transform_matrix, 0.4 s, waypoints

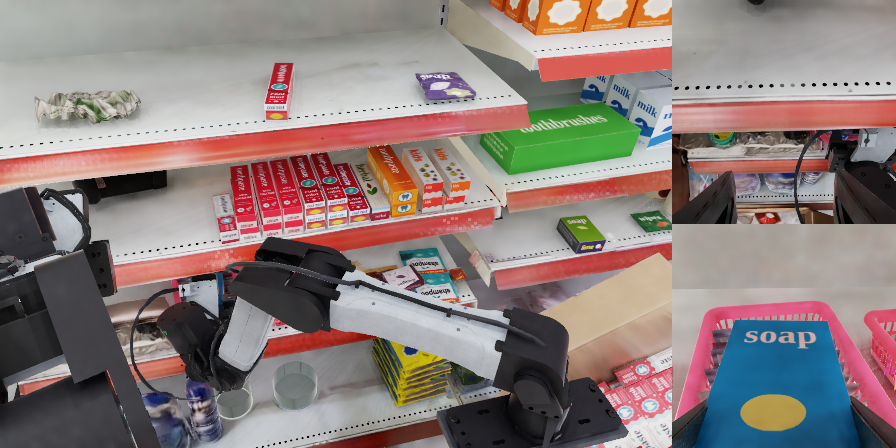R 455 151 -166, 97 -5 -24, -5 -100 1, 61. L 295 283 103, 82 0 -58, 0 -100 0, 50. Camera -304 86 605, 76 -19 -63, -24 -97 0
right matrix: 0.240 -0.053 0.969 0.455 -0.007 -0.999 -0.053 0.151 0.971 0.006 -0.240 -0.166; gripper: 0.061
left matrix: 0.578 0.002 0.816 0.295 -0.003 -1.000 0.005 0.283 0.816 -0.005 -0.578 0.103; gripper: 0.050

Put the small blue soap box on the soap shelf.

right matrix: 0.203 -0.065 0.977 0.425 -0.010 -0.998 -0.064 0.151 0.979 0.003 -0.203 -0.150; gripper: 0.056
left matrix: 0.578 0.002 0.816 0.295 -0.004 -1.000 0.005 0.283 0.816 -0.006 -0.578 0.103; gripper: 0.049
